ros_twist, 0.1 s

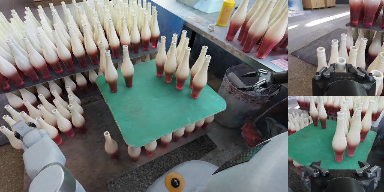R 304 -444 207, 75 32 -58, 39 -92 0, 102. L 849 528 -24, 84 32 -44, 36 -93 1, 28. Camera 107 237 705, 56 -38 -74, -56 -83 0

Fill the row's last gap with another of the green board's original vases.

right_twist: {linear: {x: 0.000, y: 0.000, z: 0.000}, angular: {x: 0.00, y: 0.00, z: 0.00}}
right_gripper: {position: 0.102}
left_twist: {linear: {x: 0.000, y: 0.000, z: 0.000}, angular: {x: 0.00, y: 0.00, z: 0.00}}
left_gripper: {position: 0.000}
